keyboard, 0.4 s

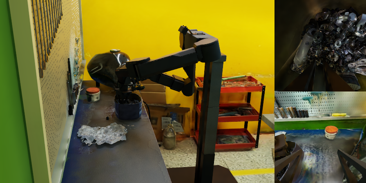R -85 664 2007, -93 35 -12, -12 3 99, 99. L -97 750 1834, -7 100 -5, 67 1 -74, 19. Camera 824, 0 34 94, 100 0 0

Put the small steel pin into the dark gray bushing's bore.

L> a1 f6
